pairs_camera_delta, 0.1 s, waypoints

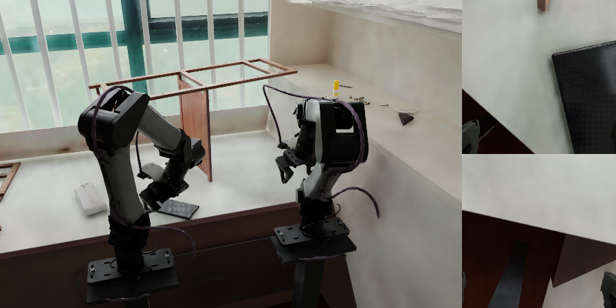R 200 66 1160, -11 76 65, 89 -22 41, 89. L -214 142 1133, -42 63 66, 55 -40 73, 89. Camera 728, 0 -88 -48

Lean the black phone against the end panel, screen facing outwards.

R: position x=+0 y=+0 z=+0 rotation rx=-0.2 ry=+0.0 rz=+0.1 grip=+1 | L: position x=+21 y=-17 z=+13 rotation rx=+3.8 ry=-8.5 rz=+0.1 grip=+1
